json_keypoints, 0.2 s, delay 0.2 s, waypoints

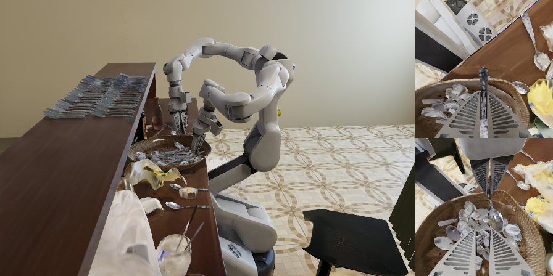R 440 -32 186, -9 26 -96, 77 63 10, 27. L 377 82 121, 28 -16 -95, 65 76 7, 10. Camera 488 1785 814, -10 -93 -34, -99 10 0
{"right": {"points": [450.3, -63.2, 300.8, 421.5, -46.6, 183.1, 458.0, -16.7, 187.9]}, "left": {"points": [342.6, 100.6, 234.3, 386.4, 93.5, 121.7, 366.7, 70.4, 119.7]}}

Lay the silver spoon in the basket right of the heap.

{"right": {"points": [439.3, -41.5, 273.9, 411.2, -25.2, 155.9, 447.9, 5.4, 161.2]}, "left": {"points": [356.1, 63.2, 240.2, 400.9, 47.0, 129.4, 382.2, 31.1, 126.8]}}
